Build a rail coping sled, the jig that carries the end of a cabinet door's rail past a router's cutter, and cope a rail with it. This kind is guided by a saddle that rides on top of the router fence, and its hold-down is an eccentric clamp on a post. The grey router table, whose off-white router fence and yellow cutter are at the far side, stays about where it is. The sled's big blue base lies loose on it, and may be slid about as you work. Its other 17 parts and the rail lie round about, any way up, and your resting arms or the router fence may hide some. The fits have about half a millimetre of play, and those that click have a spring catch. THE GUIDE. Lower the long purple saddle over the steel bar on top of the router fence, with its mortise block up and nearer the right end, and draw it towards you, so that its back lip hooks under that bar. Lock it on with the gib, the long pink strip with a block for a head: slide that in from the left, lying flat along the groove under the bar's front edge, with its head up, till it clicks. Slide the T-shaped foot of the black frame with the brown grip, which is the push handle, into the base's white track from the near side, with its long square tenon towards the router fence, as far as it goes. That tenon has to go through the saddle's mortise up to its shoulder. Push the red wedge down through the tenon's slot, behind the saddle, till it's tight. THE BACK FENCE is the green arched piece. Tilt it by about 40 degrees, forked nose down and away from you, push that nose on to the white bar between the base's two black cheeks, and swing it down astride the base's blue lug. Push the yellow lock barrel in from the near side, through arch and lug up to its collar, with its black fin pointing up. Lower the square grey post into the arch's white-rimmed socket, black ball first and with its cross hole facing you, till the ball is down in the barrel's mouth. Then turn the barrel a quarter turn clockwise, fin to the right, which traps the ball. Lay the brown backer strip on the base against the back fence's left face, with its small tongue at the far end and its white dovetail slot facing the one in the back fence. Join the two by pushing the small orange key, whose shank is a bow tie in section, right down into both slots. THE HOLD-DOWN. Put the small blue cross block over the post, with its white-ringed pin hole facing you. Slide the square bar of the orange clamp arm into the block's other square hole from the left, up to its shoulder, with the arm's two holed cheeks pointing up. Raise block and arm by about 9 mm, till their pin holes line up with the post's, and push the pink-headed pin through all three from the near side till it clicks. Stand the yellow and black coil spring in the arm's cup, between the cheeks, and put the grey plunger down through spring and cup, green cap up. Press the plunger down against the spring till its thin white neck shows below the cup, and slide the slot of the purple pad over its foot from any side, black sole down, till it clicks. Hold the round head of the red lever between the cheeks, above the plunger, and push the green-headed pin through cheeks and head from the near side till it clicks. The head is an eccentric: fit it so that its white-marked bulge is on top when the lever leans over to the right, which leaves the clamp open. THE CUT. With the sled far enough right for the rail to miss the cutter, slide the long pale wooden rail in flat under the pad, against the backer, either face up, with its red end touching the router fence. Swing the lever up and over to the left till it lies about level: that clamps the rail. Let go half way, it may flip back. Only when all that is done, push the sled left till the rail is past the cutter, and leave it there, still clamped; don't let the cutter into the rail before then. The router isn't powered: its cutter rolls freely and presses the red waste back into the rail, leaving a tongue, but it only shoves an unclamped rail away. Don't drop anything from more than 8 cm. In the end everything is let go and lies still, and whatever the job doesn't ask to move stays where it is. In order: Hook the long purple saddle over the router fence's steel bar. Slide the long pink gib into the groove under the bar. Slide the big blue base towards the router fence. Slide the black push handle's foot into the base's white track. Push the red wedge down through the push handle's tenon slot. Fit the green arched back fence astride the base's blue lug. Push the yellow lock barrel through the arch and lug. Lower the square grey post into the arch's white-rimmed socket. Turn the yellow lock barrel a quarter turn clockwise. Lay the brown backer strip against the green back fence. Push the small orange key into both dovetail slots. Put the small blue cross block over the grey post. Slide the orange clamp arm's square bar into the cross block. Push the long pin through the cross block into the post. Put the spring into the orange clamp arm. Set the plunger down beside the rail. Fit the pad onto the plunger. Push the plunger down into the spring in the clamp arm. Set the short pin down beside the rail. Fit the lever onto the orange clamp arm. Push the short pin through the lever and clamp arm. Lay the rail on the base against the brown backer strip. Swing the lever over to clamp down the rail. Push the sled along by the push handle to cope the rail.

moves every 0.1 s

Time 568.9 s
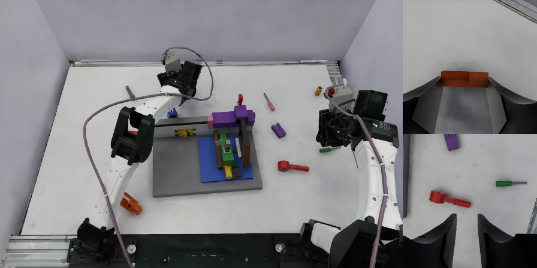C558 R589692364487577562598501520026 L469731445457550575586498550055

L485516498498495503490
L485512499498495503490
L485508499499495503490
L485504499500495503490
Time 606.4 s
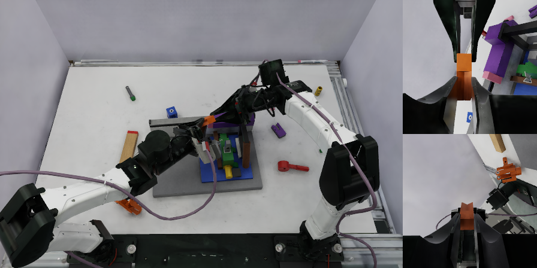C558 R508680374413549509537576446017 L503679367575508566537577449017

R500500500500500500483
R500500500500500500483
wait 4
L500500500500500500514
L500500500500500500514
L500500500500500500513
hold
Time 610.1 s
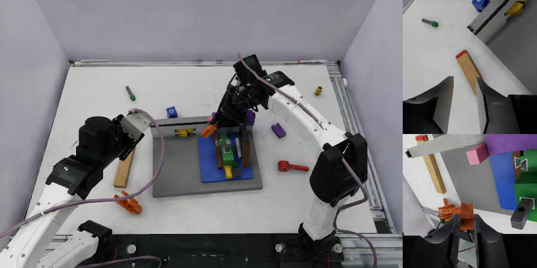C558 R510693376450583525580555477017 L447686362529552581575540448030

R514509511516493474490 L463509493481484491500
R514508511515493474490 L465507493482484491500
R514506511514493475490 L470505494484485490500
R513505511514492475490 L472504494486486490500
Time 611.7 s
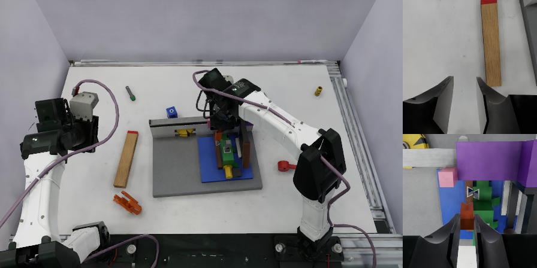C558 R513703379492590544600505507017 L419693361509575565598506480030

R507501508504500496490 L498495497498498497500
R507503507503500496490 L497495497498498497500
R507506506503500496490 L495495497498497497500
R507504506503500496490 L496495497499498497500
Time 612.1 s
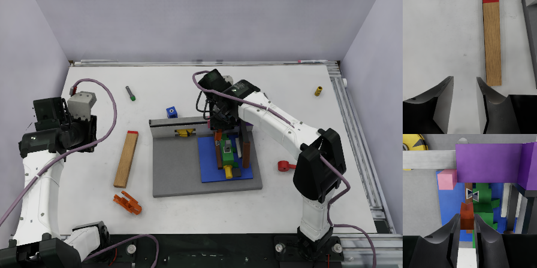C558 R514704379493589544600505507017 L418693361508576564598504483030

R507502506503500496490 L498495497499499497500
R506499506503500496490 L500495497
R506498506503500496490 L501495497
R506498506503500496490 L501495497
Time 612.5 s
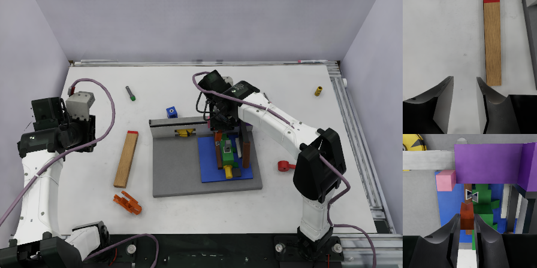C558 R514705379493589544600504507017 L417693361509576564599503483030

R506498505503500497490 L500495497
R506499505503500497490 L500495498
R506499505503500497490 L501496498
R506498505502500496490 L501496499
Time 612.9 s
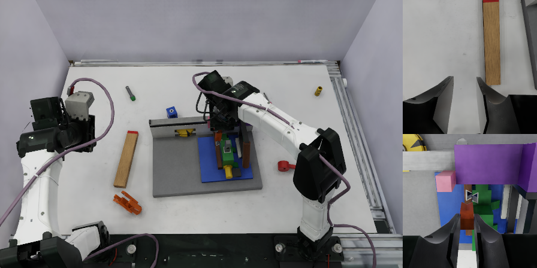C558 R514705379493589545600504507017 L417693361509576564599502483030

R506497505502500496490 L500496499
R506497505502500496490 L500496499
R506497505502500497490 L500496499
R506497505502500496490 L500496498
R506497505502500497490 L500496498
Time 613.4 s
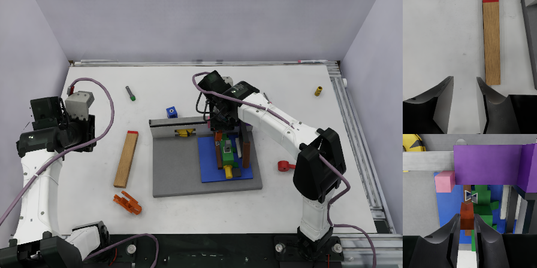C558 R514705379494589545600504507017 L418693361509576564599502483030

R505497504502500497490 L500496498
R505497504502500497490 L500496498
R505497504502500498490 L500496499
R505497504502500498490 L500497499
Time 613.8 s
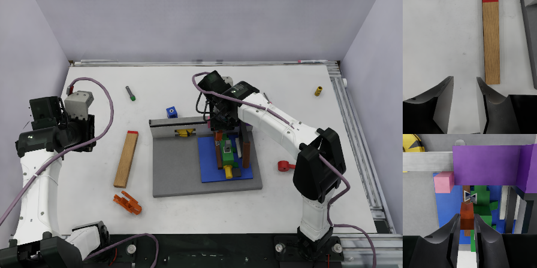C558 R514705380494589545600503507017 L417692361509576564599502483030

R505497504 L500498499
R504497504
R504497503
R504497504
R505497504
R504497504
R504497504
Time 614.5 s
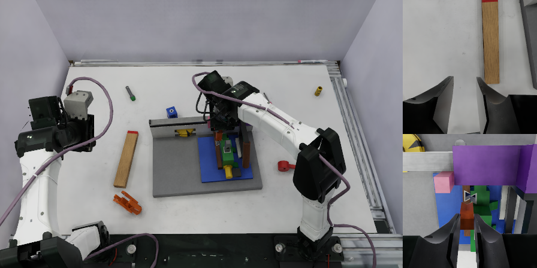C558 R514705380494589545600503507017 L418692361510576564599501483030

R504497504
R504497504
R504499504
R503502503
R502504502
R501507502501499498490
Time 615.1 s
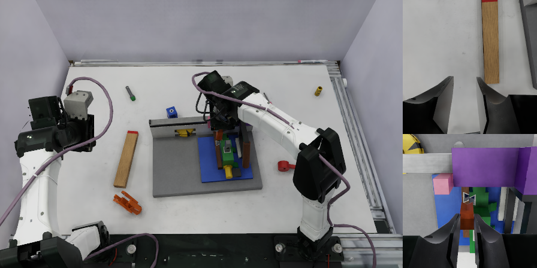C558 R514706380495589546600502508017 L418692361510576564599501483030

R502509501
R502509501
R502510501
R502510500
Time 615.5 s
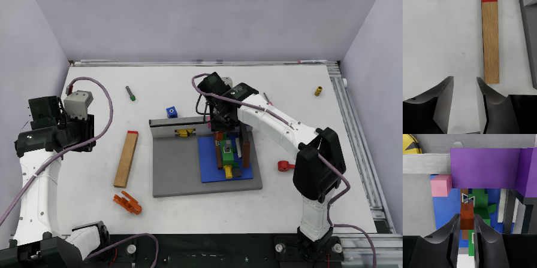C558 R515707380495589546600501508017 L418692361510576564599501483030

R501507501
R501506501
R501504501
R501504501
R501504500
R501504500
R501504500
R502504500
R501504500
R501504500
R501504500
R501504500
R501504500
